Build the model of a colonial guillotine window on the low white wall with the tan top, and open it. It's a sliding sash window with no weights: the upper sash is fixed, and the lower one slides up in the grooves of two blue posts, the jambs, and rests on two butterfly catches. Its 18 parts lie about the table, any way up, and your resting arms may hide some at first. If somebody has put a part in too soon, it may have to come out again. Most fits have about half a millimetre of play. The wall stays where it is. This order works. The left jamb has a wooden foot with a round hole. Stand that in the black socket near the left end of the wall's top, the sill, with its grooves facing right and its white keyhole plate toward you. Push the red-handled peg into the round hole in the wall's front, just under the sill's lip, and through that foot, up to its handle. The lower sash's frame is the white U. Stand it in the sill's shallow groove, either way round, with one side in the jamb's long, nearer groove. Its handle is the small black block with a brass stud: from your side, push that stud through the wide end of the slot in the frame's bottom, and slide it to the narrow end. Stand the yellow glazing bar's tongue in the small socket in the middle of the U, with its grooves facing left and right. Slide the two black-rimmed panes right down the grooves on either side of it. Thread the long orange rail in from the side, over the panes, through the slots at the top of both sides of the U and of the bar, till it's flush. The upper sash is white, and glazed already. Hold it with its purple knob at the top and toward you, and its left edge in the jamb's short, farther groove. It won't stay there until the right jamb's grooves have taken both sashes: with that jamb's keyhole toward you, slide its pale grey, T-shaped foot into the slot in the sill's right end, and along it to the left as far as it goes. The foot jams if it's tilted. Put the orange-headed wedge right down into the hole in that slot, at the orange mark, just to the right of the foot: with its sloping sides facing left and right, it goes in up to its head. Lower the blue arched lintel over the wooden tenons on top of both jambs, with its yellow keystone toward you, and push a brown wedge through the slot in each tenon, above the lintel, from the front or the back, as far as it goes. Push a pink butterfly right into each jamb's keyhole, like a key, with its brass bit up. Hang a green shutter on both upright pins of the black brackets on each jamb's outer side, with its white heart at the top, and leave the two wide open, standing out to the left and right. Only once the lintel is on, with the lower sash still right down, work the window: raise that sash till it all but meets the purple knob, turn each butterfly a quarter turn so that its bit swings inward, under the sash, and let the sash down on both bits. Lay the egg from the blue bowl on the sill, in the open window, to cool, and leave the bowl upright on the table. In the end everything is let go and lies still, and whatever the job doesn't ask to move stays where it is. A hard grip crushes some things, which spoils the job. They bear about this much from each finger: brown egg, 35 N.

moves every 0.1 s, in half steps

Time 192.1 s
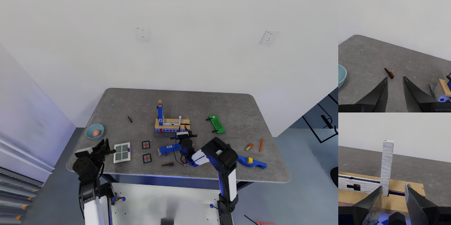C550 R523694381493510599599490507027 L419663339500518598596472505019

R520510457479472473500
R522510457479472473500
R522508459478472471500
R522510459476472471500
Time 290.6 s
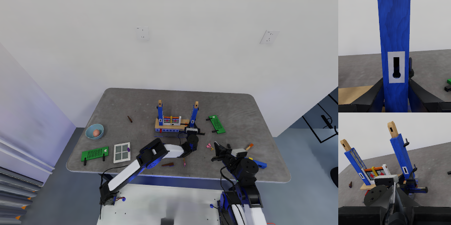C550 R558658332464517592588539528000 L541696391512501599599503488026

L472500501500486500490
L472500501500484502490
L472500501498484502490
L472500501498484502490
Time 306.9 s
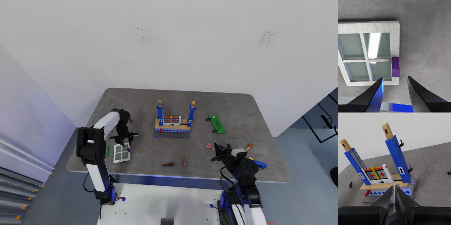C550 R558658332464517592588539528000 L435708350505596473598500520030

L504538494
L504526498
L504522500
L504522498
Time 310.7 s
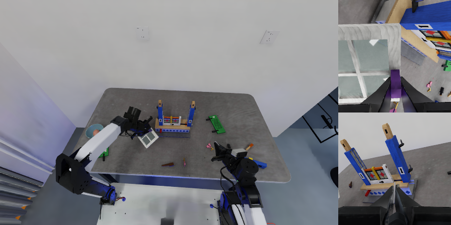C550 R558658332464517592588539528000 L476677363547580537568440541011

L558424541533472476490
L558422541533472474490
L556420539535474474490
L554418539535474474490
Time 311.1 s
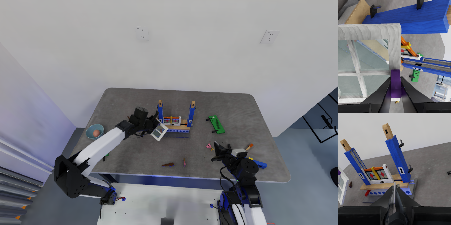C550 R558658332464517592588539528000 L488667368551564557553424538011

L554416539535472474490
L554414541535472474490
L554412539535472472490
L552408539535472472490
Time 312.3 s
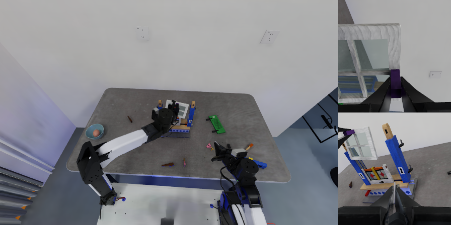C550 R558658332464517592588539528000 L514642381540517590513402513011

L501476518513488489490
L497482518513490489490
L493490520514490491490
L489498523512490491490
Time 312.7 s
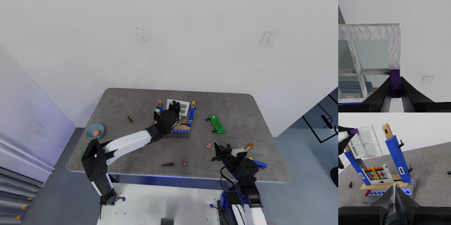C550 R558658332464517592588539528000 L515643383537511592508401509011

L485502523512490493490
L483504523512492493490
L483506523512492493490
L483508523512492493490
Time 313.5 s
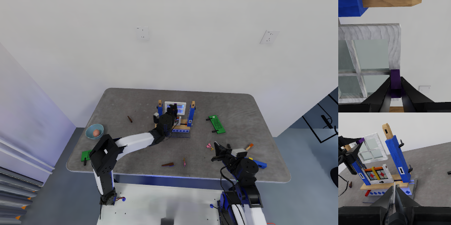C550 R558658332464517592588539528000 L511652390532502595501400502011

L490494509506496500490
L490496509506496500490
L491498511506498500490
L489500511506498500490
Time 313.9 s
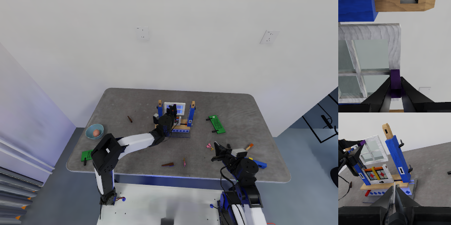C550 R558658332464517592588539528000 L510655391531501595501400501011

L490496509506496500490
L494488506
L496484504
L496484504
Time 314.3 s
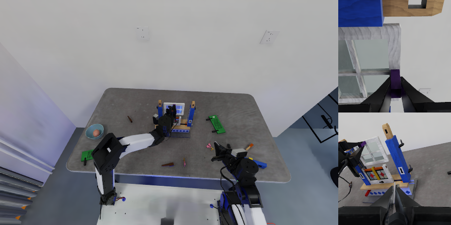C550 R558658332464517592588539528000 L510656391530501595500400501011

L496484504
L496484504
L496486502
L496492502
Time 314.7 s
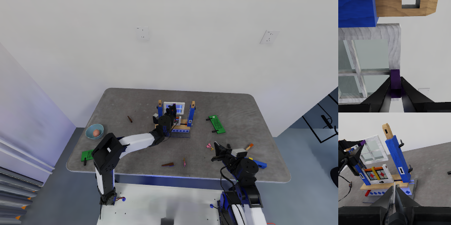C550 R558658332464517592588539528000 L510655392530499595501400499011

L498494500
L498494500
hold
hold
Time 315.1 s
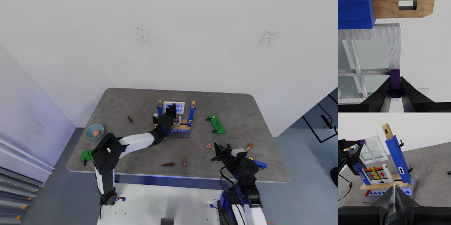C550 R558658332464517592588539528000 L510654392530499595501400499011

hold
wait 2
L500510500
L500520498
L500518498
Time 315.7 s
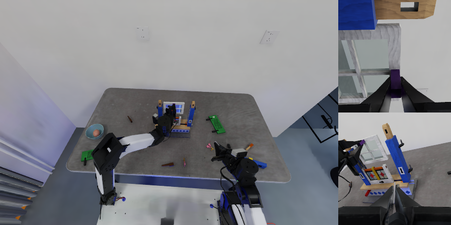C550 R558658332464517592588539528000 L509655392529498596500400498011

L500520498
L500520498
L500522498
L502524500
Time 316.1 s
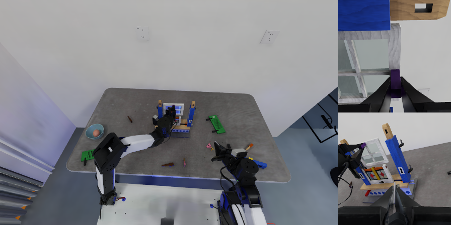C550 R558658332464517592588539528000 L509657391529498596500400498011

L502522500498502500490
L500524498
L500516498
L502510500
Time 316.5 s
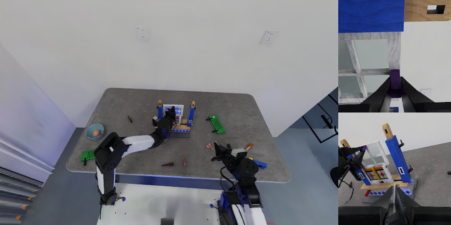C550 R558658332464517592588539528000 L509660391529499596500400499011

L502508500
L502508500
L502508500
L502508500
L502506500
hold
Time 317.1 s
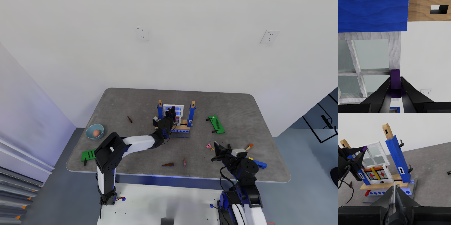C550 R558658332464517592588539528000 L509660391529499596500400499011

hold
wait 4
L500502498
L500502500
hold
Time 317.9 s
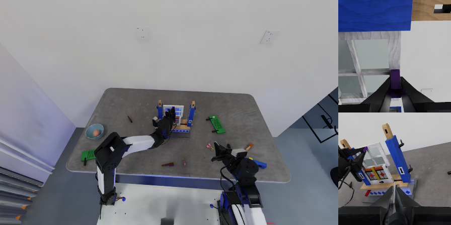C550 R558658332464517592588539528000 L509661391530500596500400499011

L496500500
L490498501
L486498501
L484496501
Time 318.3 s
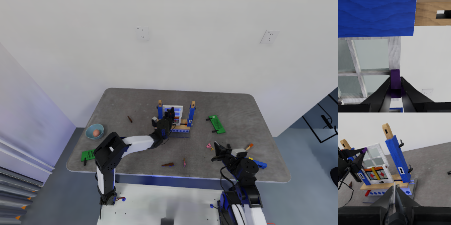C550 R558658332464517592588539528000 L508662391530500595500400500011

L488496501
L492496500
L494496500
L494498500
L494498502
L494498502
L496498500
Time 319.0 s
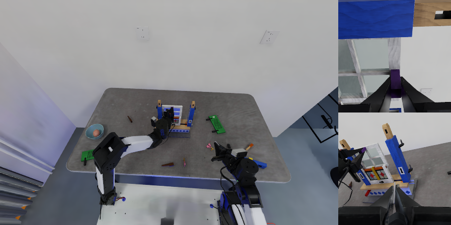C550 R558658332464517592588539528000 L507661391530499595500400499011

hold
hold
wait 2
R495516524488496507500
R491532551477494513500
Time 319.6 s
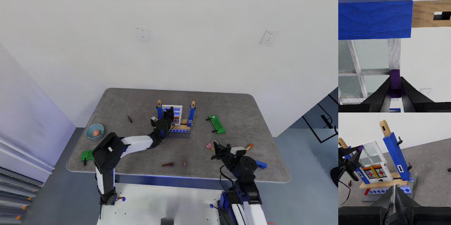C550 R558661335463522590587542525000 L507661391530499595500400499011

R488524541483494511500
R488518543485494513500
R487524553481492515500
R490524545483494515500
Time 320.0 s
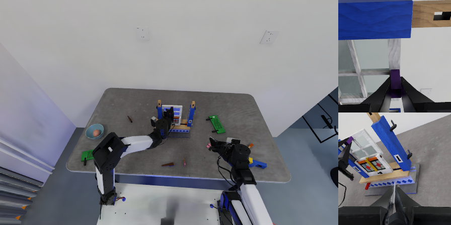C550 R556668345457533584582553521000 L507661391530499595500400499011

R488520545483494515500
R487524555479494517500
R490522545483494513500
R490524545481494513500
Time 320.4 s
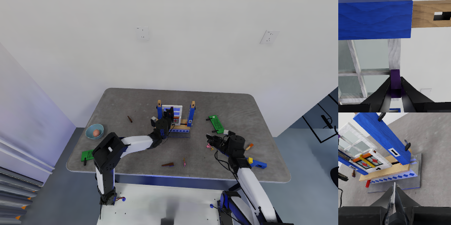C550 R554674353452540578576563515000 L507661391530499595500400499011

R489526555479492515500
R490526547481494513500
R488526545481494515500
R487530555477494517500
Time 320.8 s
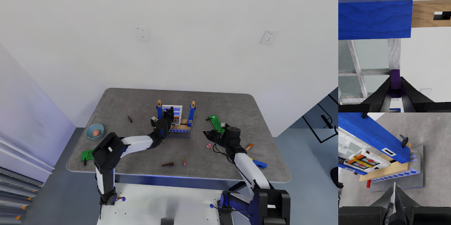C550 R552680363445547569569572507000 L507661391530499595500400499011

R490528545481494513500
R490528545481494513500
R489532555475494517500
R490532543477494515500
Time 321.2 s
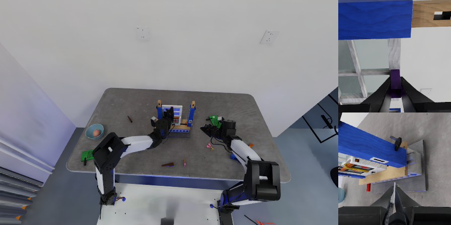C550 R551687373438550560562578498000 L507661391530499595500400499011

R490534541477494515500
R487538551473492515500
R490534543477494513500
R490532535479494513500
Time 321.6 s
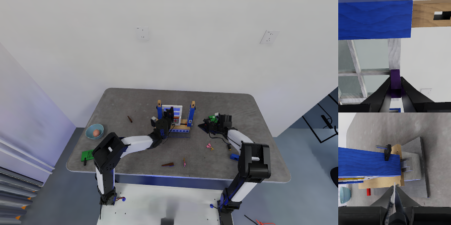C550 R549693382432553550555583488000 L507661391530499595500400499011

R488530537479494513500
R488532535479496511500
R489528525482496509500
R493516512488498507500
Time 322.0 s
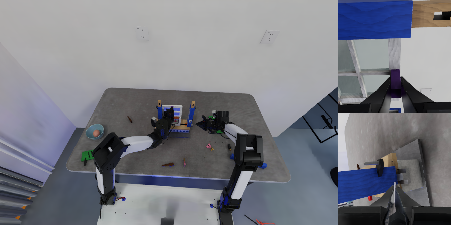C550 R547697388427553543550584481000 L507661391530499595500400499011

R488514509492498506500
R486514509492498504500
R484516509494498504500
R488514509494498504500
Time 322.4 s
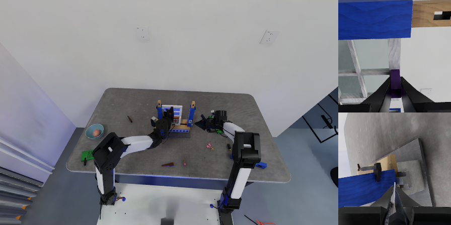C550 R546699390426553541549585478000 L507661391530499595500400499011

R489514511494498504500
R489512511494498502500
R488514507494498502500
R490512503494498502500
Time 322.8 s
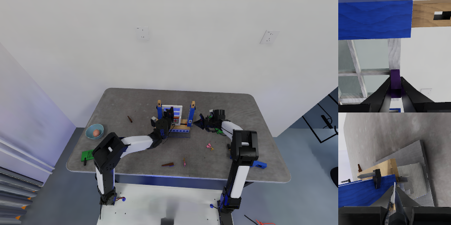C550 R544700392425553540548585477000 L507661391530499595500400499011

R494510500
R496506500
R498508498
R498508498
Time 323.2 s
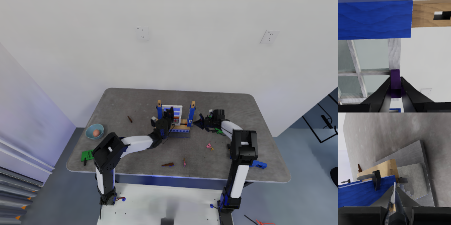C550 R543701392425553539547585476000 L507661391530499595500400499011

R498508498
R498508498
R500506498
hold
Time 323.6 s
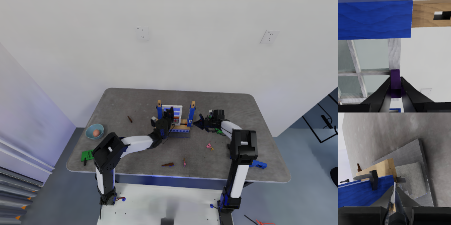C550 R543702392424553538547585475000 L507661391530499595500400499011

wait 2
R486500501
R472500501
R462500502
R464502504
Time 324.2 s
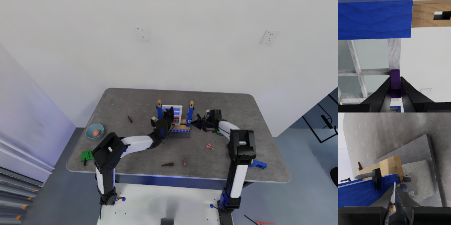C550 R538701392424553538547585476000 L507661391530499595500400499011

R478502503
R480502501
R480502501
R476502501
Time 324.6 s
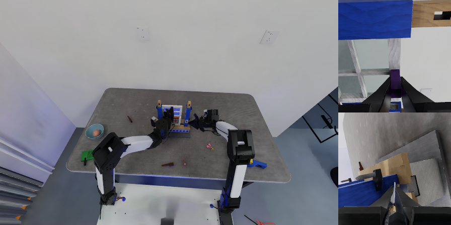C550 R535701392424553538547585476000 L507661391530499595500400499011

R482502501
R486502501
R486504501
R484502501
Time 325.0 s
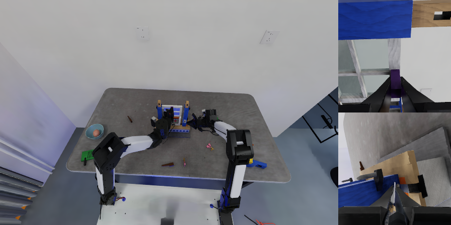C550 R531701392424553538547585476000 L507661391530499595500400499011

R482504501
R488504501
R494504500
hold
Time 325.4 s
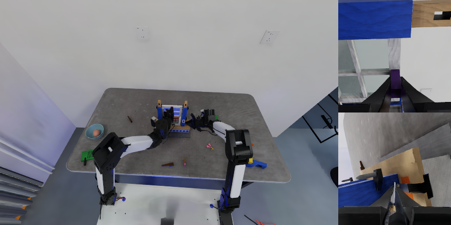C550 R529701392424553538547585476000 L507661391530499595500400499011

hold
R494502500
R488502501
R484502501
R484502501
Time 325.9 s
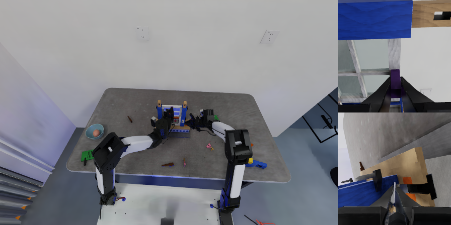C550 R528701393425553539547585475000 L507661391530499595500400499011

R488502501
R490500499
R492500498
R492500498
R492500498
R492498498
R492498498
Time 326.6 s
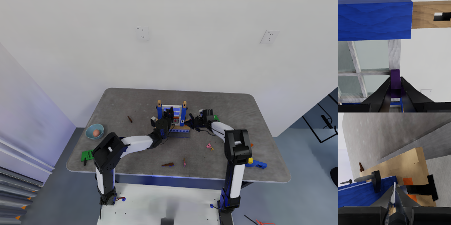C550 R528702393425554539547584475000 L506661391530499595500400499011

R494498498
R496498498
R496498498
R496498498
R496498498
R496498498
R496498498
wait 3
L500500502500500500514
L500500500500500500513
L500500500500500500510
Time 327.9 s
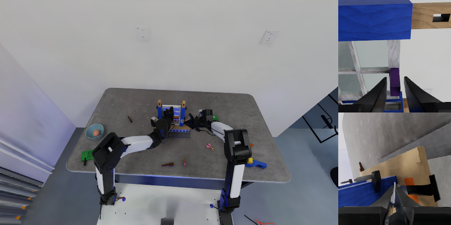C550 R527702393425554539548584475000 L507661391530499595500400499022

hold
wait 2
R520492495 L493500480
R540486490 L486500461
R559468487496502494534 L480498459504504506500
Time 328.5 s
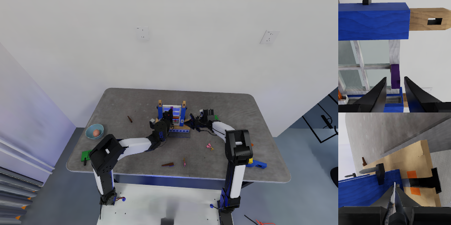C550 R528699391422552535546586476005 L505661386530500595501400499022

R580462494493512484534 L474498467509508512500
R586460495493514480524 L473500475511508515500
R586464493491516478505 L475496481515510517500
R588468491489516479500 L475496487517512519500
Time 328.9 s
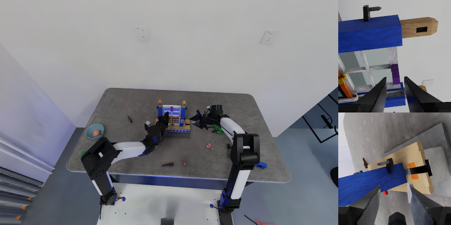C550 R539689388426557535549582471033 L499662382535497594510401493022

R588466489489516479500 L474496491517514521500
R568482492491512480500 L486494493511510515500
R574492490491512478500 L486494493513510515500
R589496485487514477500 L479498491515512519500
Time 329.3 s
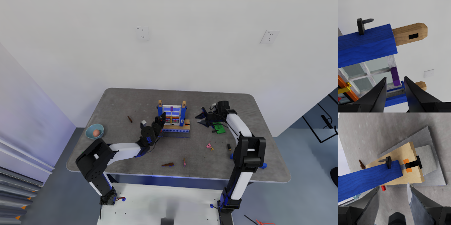C550 R547683386431564534553577465033 L494662381541494591519403484022

R605492482487518475500 L474498491517512521500
R605508480487516473500 L477494489517512521500
R601524479485514473500 L477496487517514521500
R603534477485514473500 L475496489517514521500
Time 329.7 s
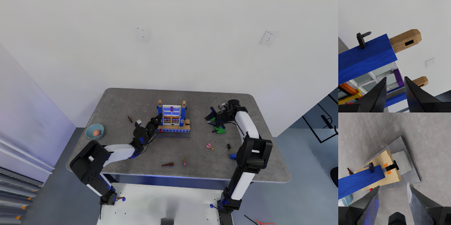C550 R562682383440572534558569456033 L489662379549491587530408474022

R579530484487512479500 L486496493513510515500
R579530484487512479500 L487496491513510515500
R589532479487512477500 L481498489515512517500
R605536474485514473500 L475498489517512521500
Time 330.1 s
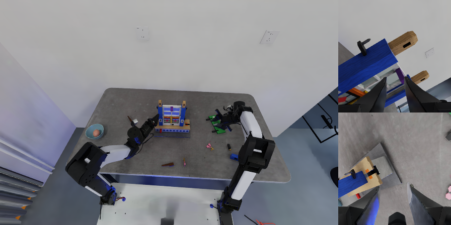C550 R571685381446578532561563451033 L485662378554490584536413466022

R581528480487510479500 L485496491513510515500
R577528480487510479500 L487496491513510515500
R587530475485510477500 L481498489513512517500
R605534470483514473500 L475498489515512521500
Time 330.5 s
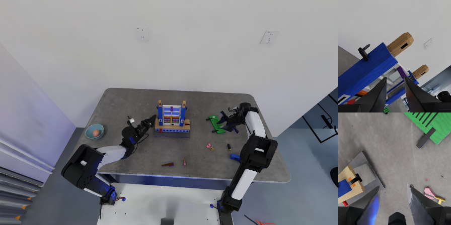C550 R584689378454584529563554444033 L481661377561490579544421456022

R581528474485510479500 L485500491511510515500
R577526474485510479500 L487502491511510515500
R587528471483510479500 L481502489513512517500
R602532467481512475500 L475500487515512521500
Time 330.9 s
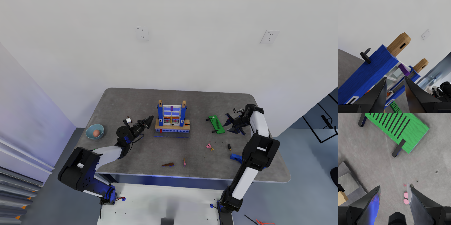C550 R595692376462589526564546439033 L476661375566490574548430448022

R580526468485510479500 L485502491511510515500
R576524468485508479500 L485502491511510515500
R586526467483510479500 L481504489513512517500
R602530463479512475500 L477502487515512521500
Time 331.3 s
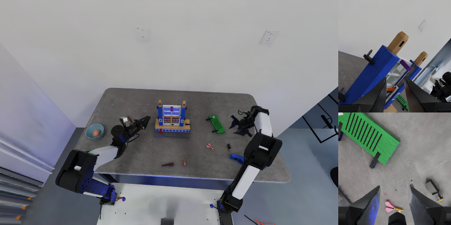C550 R606696374471593523565537434033 L472661374571492570552439440022

R580524464483510481500 L485502489511510515500
R576522464483508481500 L485502491511510515500
R584526463481510479500 L479502491513512517500
R598532459479512475500 L475502489515512521500
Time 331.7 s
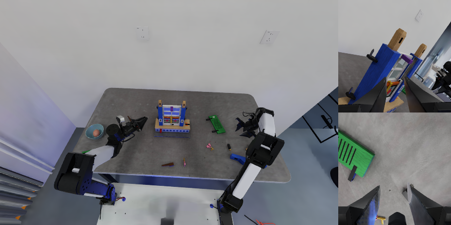C550 R617700371479596518565527429033 L468662373576495565554449433022

R578522462483510481500 L485500489511510515500
R574522462483508481500 L485500489511510515500
R584526461481510481500 L479500491513512517500
R596534457479512477500 L475500489515512521500
